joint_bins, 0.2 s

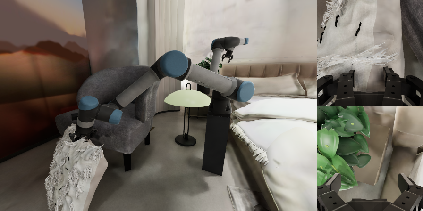R joints -286 -72 62 -91 -69 -38, 32 -949 827, 29 -27 -92, -89 -43 -15, 85. L joints -141 -19 57 -149 -112 51, 663 840 286, 50 -8 -86, -27 -96 -7, 34. Camera -26 1219 664, 45 -86 -24, -88 -47 0

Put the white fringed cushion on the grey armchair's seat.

128 128 128 128 128 128 255 128 121 132 128 131 119 0
